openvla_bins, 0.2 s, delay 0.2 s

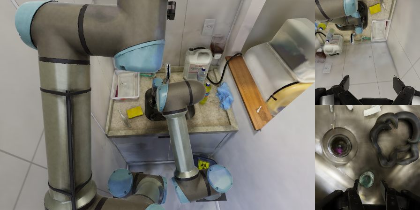R -15 -5 1412, -6 48 87, -74 57 -36, 46. L -33 -259 497, -7 -20 98, -100 -3 -8, 88. Camera 1062, -2 -55 -84

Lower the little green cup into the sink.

128 128 128 128 128 128 133 128 128 128 128 128 128 255
